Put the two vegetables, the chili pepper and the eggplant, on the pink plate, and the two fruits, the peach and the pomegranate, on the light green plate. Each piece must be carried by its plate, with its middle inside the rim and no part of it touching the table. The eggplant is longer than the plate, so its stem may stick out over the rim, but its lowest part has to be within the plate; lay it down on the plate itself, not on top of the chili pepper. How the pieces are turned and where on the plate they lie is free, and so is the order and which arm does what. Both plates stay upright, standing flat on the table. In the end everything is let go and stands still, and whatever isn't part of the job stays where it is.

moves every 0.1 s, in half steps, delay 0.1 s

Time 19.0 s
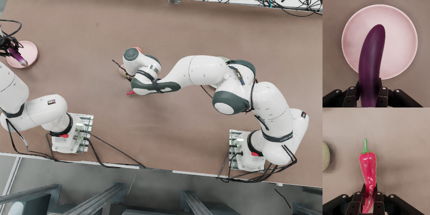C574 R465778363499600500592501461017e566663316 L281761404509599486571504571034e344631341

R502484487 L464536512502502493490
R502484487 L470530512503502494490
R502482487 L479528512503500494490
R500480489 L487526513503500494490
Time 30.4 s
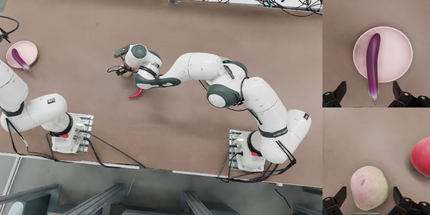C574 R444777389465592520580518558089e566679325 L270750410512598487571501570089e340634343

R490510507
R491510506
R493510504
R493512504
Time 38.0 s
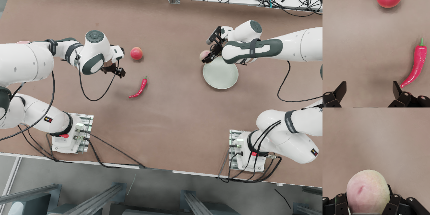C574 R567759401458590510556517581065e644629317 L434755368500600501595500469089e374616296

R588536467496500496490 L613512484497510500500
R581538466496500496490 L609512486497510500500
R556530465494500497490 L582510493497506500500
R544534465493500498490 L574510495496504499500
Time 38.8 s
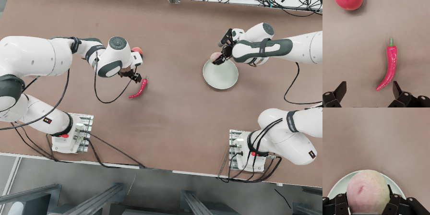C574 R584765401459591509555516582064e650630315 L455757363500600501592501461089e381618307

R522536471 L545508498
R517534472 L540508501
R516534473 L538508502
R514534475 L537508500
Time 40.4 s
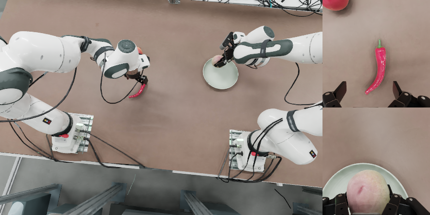C574 R587770400459591507555518582064e652632318 L463760362500600501592500460089e385619313

R509516483 L511500503
R506512483 L504502501
R503508489
R503502494 L496498501
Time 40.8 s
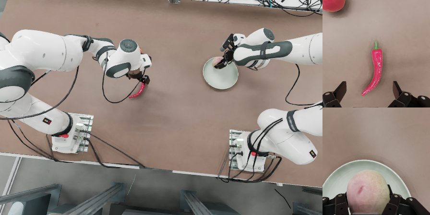C574 R588772398459591507555518581064e652632318 L465760362501600500592499461089e386620315

R503502497 L494498503
L494496503
L494498503
L493498501
L493498501
L493498501
L493498501
L493498501
L493498501
L493498501
L493498501
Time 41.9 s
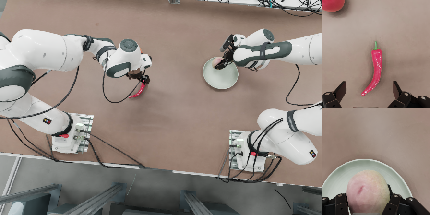C574 R588772398460591507555518582064e652632318 L465760362501600500592499461089e386620315

L494498500
L497498500
L497496500
hold
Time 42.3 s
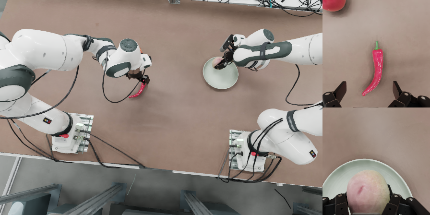C574 R588772398460591507555518582064e652632318 L465760362500600500592500461089e386620315

R501510499 L507510487500506500484
R501520499 L517526475500510500484
R500530497 L522550471500514500468
R496536499 L523572472499516499483
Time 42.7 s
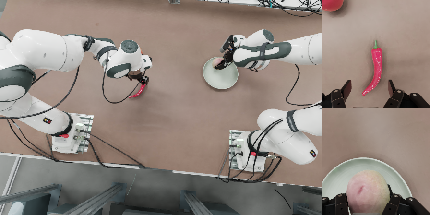C574 R589774397461592508555517582064e652633319 L465761361499600500591501458073e387620316

R493532498 L520586478497512497484
R490528501 L516588485497508497500
R490522501 L511576489497506497500
R489514503500500506525 L510562496
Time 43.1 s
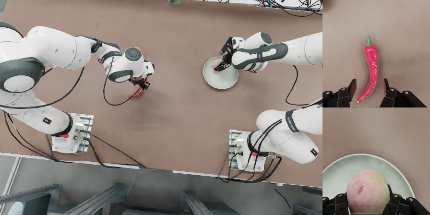C574 R589778397462592508555516582064e651634321 L467771358499600500588501452057e391623323

R490510504500500506525 L510548499
R490506504499500504525 L510538502
R491506503499500504518 L511532500
R491506503499502504506 L511528500
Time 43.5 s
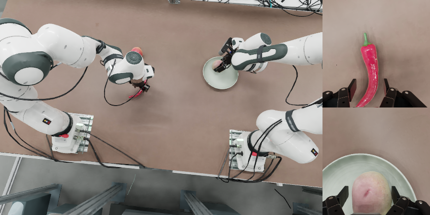C574 R589778397462592508555516582086e651635322 L467778357499600499587500451057e394627329

R491506503 L511526500
R491506503 L510526502
R491506503 L510528502
R492506500 L510524502
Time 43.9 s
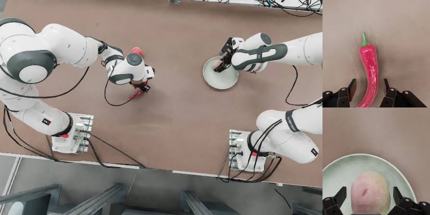C574 R589778397462592509555516582089e651635322 L467781357499600499587500451057e395628331

R493506501 L508518500501498499460
R493506501 L508514500501498499460
R494504503 L508510500501500499460
R494504503 L508508500503500497461
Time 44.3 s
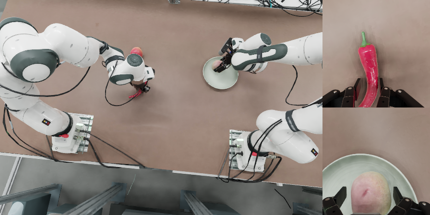C574 R589779397461592508556516582089e651635322 L467783357499600499588500452032e396629332

R494504503 L508508500503500497476
R494504503 L507508502501500499481
R494504503 L506508500501500499482
R494504503 L506508500501500499482
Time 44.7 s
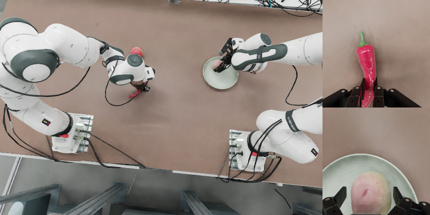C574 R589779397461592508556516582089e652635322 L467783357499600499588500452019e397629332

R494502503 L506508500
R496500504 L506508500
R497498506 L506508500
R500498506 L506506500
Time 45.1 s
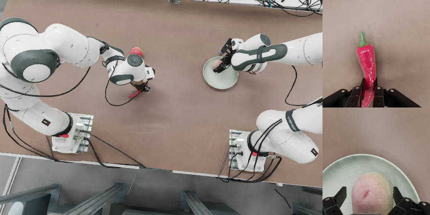C574 R588780397460591508556517581089e652636323 L467783357499600500588500452019e397629332

R500496506 L506506500
R500498506 L506506500
L506506500
L506506500
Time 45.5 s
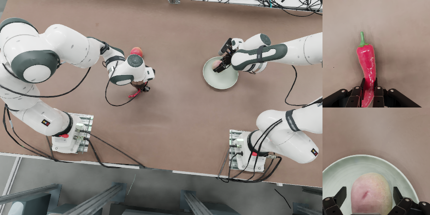C574 R588779397460591508556517581089e652636323 L467783357499600500588501452019e397629331

L506506500
L506506500
L506506500
L506506500
L506506500
L506506500
L506506500
R500484497 L506482500
R500470497 L506458500
R501446496 L486426514500496497490
R504426496 L462398524499492499490
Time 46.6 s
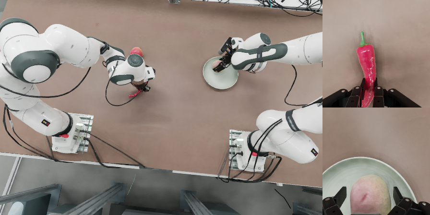C574 R587778398459591509555517581089e653636323 L468782358500600500588500452019e396628330

R511418492 L430396537500490500490
R517416489 L409408544501490501490
R517420483497502494500 L398428538501488501490
R510428482499500493500 L395448533500488500490
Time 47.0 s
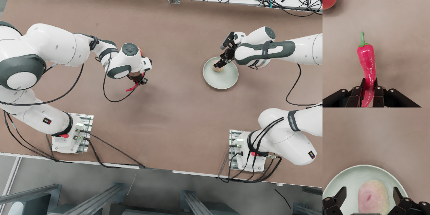C574 R586767400457590509555518582089e654632317 L463770365500600500591500458019e389623323

R503438480497500491500 L398460530500488500490
R497446480497500491500 L399466531500488500490
R480462483497502491500 L398468533500486500490
R468474487499502493500 L398470535499486499490
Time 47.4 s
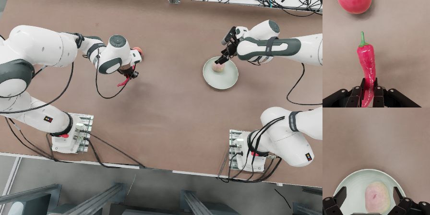C574 R584758400457590509554518582089e652628310 L450765372499600501594501465019e384620316

R455484491499504493500 L398470535499486499490
R446488494499506496500 L396472534499484499490
R441490499500506494500 L396474531499484499490
R443492505501508496500 L399476528499484499490
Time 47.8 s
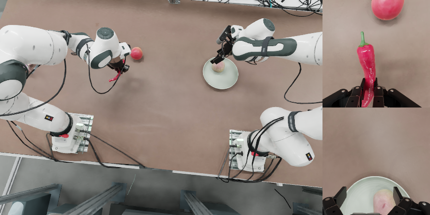C574 R576755399457590508554519582089e648627310 L437762379499600501596501473019e380618313

R445494509503510494500 L401478527500484497490
R446494511503510494500 L402478526500482497490
R449492511506510494500 L402480526500482497490
R448490512506510494500 L401480524500482497490
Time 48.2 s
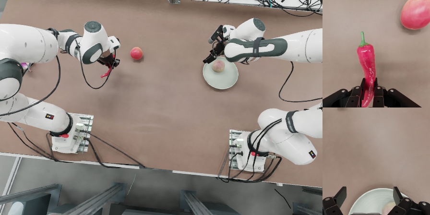C574 R565755399457590508556519580089e644627314 L423761386498600501599502483019e377617311

R448490512506510494500 L401482524499482496490
R450490512506510494500 L402482523499482496490
R449490513507510496500 L404484521500482497490
R449490513507510496500 L402484520500482497490
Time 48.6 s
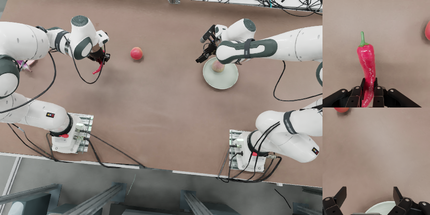C574 R555755400457590510559519578089e638628317 L410760393498600501600502494019e374617311

R449490513507510496500 L404484519500482497490
R449490513507510496500 L401486519500482497490
R446488513507508496500 L401486519500482497490
R446488513507508496500 L402486520500484500490
